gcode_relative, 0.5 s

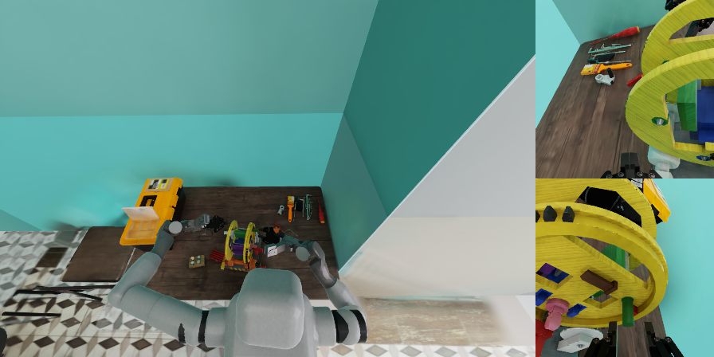R 406 46 201, 48 81 -34, 69 -10 72, 28. L 476 239 178, 28 -87 -40, -94 -16 -31, 0. Camera -48 -1 1192, 64 1 -77, 0 -100 -1

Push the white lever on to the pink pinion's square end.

T1 G91 G1 X-0.8 Y-5.3 Z1.9 A-0.3 B-0.3 C0.0 S28.1
T2 G91 G1 X0.2 Y0.3 Z0.1
